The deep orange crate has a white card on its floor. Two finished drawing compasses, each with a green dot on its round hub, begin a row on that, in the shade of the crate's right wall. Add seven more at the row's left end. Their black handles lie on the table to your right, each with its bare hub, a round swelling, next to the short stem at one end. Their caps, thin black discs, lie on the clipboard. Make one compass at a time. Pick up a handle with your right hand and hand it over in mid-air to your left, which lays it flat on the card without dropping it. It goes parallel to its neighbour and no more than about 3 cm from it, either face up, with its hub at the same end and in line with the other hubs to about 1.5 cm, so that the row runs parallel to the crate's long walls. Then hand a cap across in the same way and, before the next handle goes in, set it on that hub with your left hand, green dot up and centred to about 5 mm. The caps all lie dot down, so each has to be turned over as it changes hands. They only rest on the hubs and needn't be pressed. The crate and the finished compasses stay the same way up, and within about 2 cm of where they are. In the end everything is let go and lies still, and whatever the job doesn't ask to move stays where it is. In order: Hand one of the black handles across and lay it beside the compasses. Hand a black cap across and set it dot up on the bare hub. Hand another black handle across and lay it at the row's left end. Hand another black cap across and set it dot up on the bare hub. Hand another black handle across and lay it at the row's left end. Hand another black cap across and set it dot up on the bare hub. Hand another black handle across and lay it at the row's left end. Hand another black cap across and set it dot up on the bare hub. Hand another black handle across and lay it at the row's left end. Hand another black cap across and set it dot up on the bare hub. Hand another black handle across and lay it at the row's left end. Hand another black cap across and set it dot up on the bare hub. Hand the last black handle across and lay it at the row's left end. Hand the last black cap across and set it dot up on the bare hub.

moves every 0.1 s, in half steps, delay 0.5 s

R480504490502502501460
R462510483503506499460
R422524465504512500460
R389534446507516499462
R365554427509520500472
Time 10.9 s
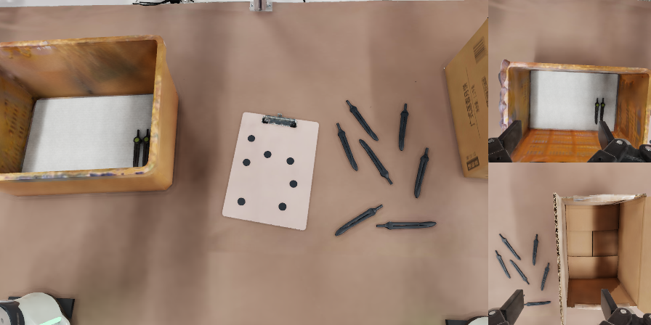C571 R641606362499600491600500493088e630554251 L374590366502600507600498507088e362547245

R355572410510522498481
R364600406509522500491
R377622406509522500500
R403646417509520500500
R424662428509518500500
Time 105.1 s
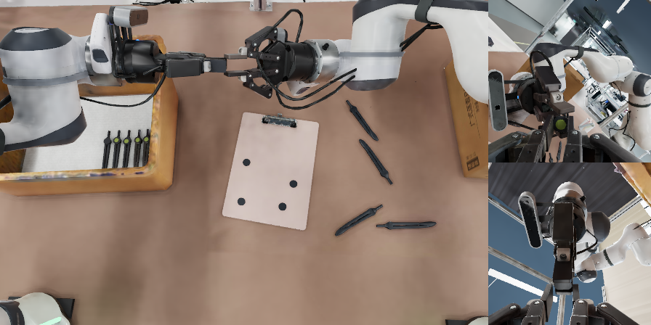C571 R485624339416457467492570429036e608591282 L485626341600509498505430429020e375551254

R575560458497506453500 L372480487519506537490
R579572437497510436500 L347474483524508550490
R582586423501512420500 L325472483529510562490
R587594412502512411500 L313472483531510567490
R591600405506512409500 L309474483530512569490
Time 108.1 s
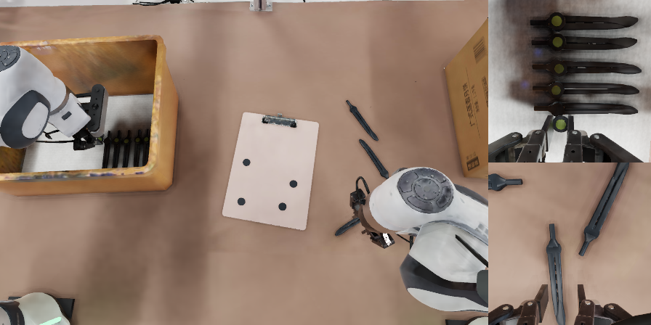C571 R561709280503600500544499410038e612549237 L389706340501600499502499400020e368554262

R468510502500490504500 L509508509
R468508502500490504500 L508506511
R468508502500490504500 L508506511
R468508502500490504500 L508506511
R470508501498494504500 L507506508
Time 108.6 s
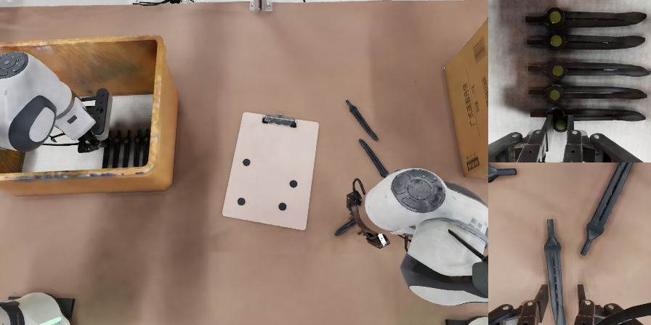C571 R560712280502600500544499410038e611551242 L389709340501600499502499400020e368556265

R479506501 L504504505
R488504501
R496502500
hold
R503498499
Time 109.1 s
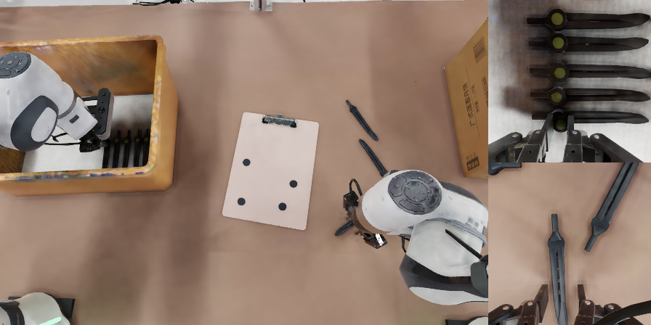C571 R557712280501600501547500412038e610552243 L390709341500600500502500400020e369557266

R503496499
R503496499
R503496499
R504496500
R504496500
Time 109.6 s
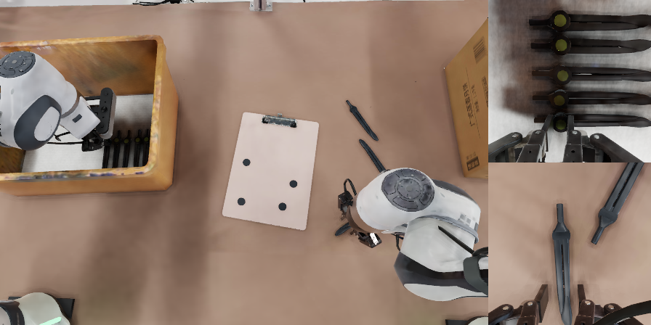C571 R556713280500600500547500412038e610553245 L390710341500600500502500400020e369557267

R506496501
R506496501
R506496501
R504496500
R504498500
R504498497
R504500497
R504500497
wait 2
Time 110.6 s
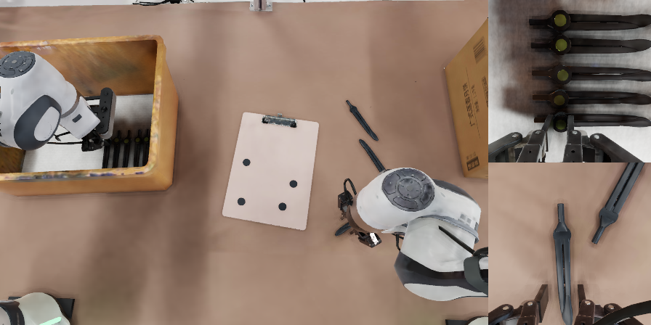C571 R556713281500600500547500412038e610553245 L390710341500600500502500400020e369557267

hold
hold
hold
hold
hold
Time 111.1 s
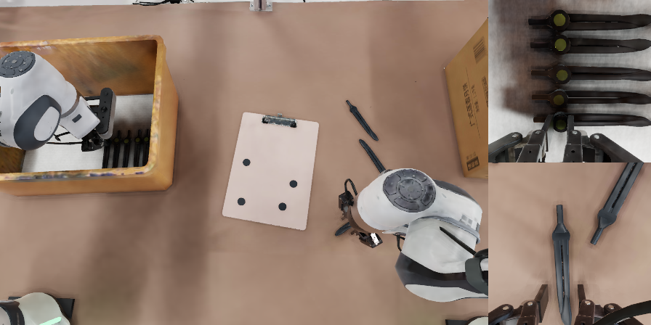C571 R556713280500600500547500412038e610553245 L390709341500600499502499400020e369557266

R500502500500500500462 L501502498500500500514
R500504500500500500462 L501502498500500500513
R500504500500500500465 L501502498500500500513
R500506500500500500475 L500500500500500500506
R500506500500500500484
R500508500500500500488
R500484500500500500488 L500478500
R500462500500500500488 L500456500
R496414503501496503490 L500420500
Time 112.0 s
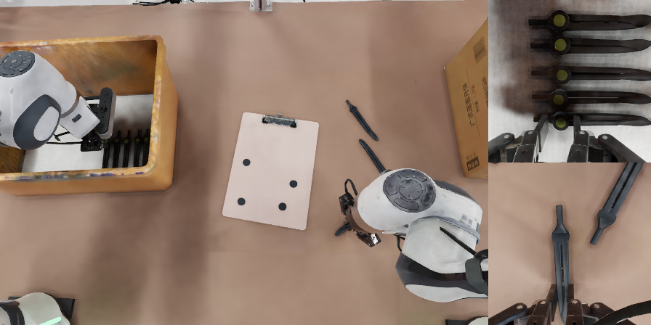C571 R556713280500600500547500412012e610553244 L390710341500600499502499400033e369557266

R498372508503494504490 L500390500
R491336522505486512490e500450271 L501350498502498496523
R481312533508480520490e506464259 L502324496501496494523
R455304549513468536490e518478294 L502304496500488487520
R426302561515460550490e531490347 L500296496499484479510
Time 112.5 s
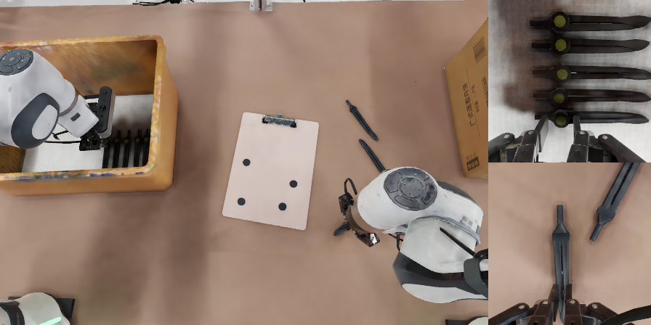C571 R554710280498600498546499411012e611551238 L390706341499600499502499400033e368555262

R398324572519454564490 L498296499498480472500
R384354578520450571490 L497300501498478470500
R376384585523448574490 L509304505497472462500
R374408589525450575490 L521308508494466459500
R406444571517464556490 L520368513496476469500
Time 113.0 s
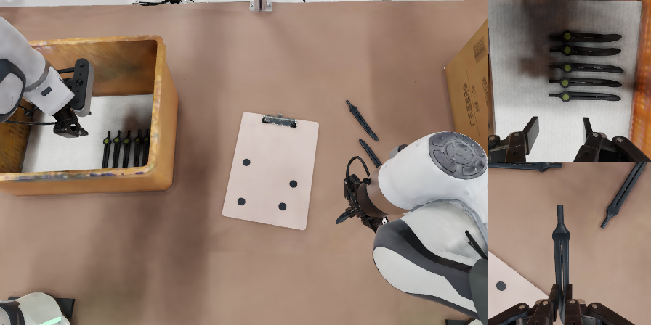C571 R547677288478598502556514419012e613545212 L389671341503600499510499400056e364547241

R399450579521468556490 L550386516489466461500
R388444589525466562490 L582394519482454448500
R370430602533466573490 L617412526474444437500
R365426615537468577490 L633426530468440434500
R366428627543474578490 L649458529460440433500
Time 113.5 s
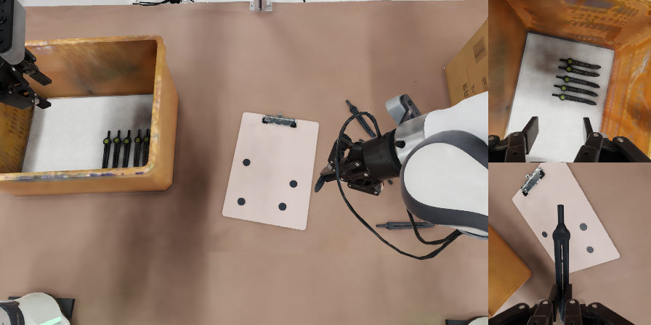C571 R528655301438578505561553442012e617544209 L391637339523597499527493404055e360544225

R368434632545480579490 L659482532454442432500
R377442628543486574490 L667502533447446433500
R387452624542490568490 L668516536443448435500
R405464611535494558490 L666520540441452436500
R421474599531498549490 L664522543438454437500
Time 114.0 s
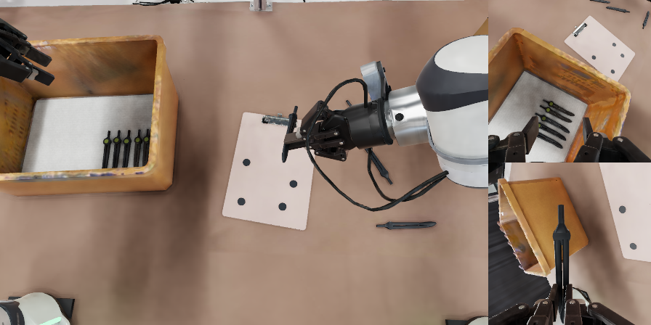C571 R506637314408540503537588470012e614547226 L413621339559581497548462421055e360544225

R444490579520500535490 L662522544434458440500
R459500562514502525490 L659524545432464440500
R476510544506502514490 L651524543435472447500
R486514531503502508490 L642522543439478449500
R493518523 L621518544456484464500
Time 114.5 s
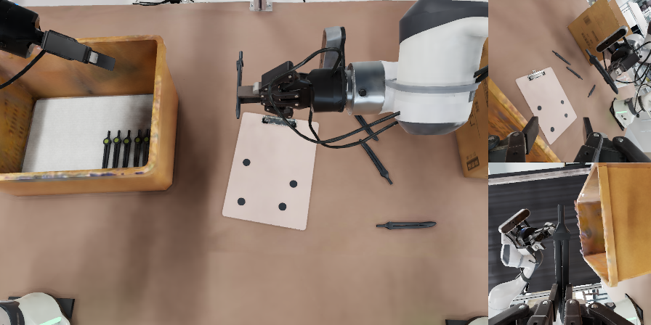C571 R488625328400502502502600494012e610553245 L443621339587549493540421453055e363545234

R496520521 L604516546472488477500
R499522520 L580512545483492489500
R499524520 L562510545491492495500
R500522518 L546512546494490499500
R499516515 L537516546496490500500
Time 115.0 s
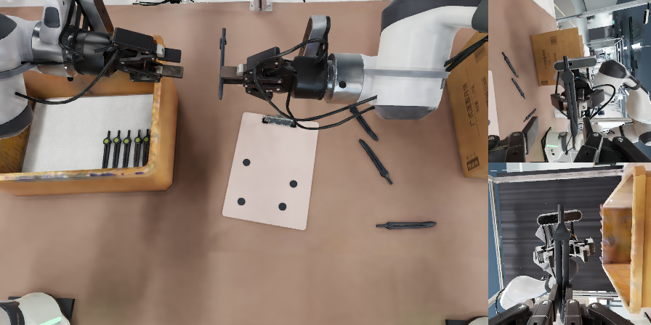C571 R484622334400492502492600501012e607558254 L473623339599513494512401494055e370548248

R500508509 L527518543497488501500
L517520542496488503500
L510520543496488503500
R500494496 L508518542496488503500
R500496496 L506518541496488503500
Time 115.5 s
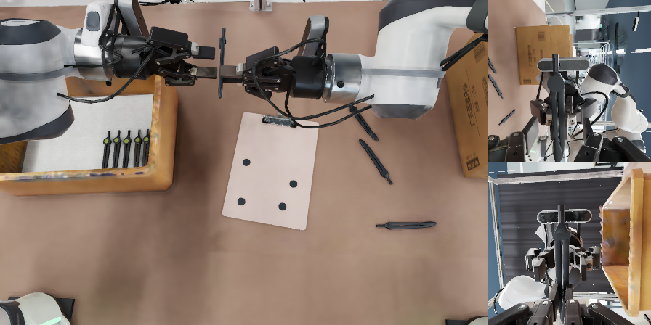C571 R483625336400491503491600500012e607560255 L483623340599508492508400498055e373551254

R501498494 L506518541496488503500
R501498494 L505518534497492501500
R501498494 L504512522
R503500495 L503508513
R502500496 L501502507
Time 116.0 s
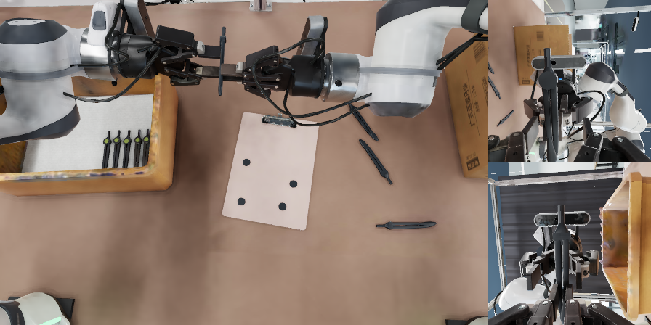C571 R483625337400491503491600500012e607561257 L484623341599508494508400499055e374552255

R502500496
R502500496 L496496498
R502500496 L497496496
R502502496 L496498495
R502502496 L496498495
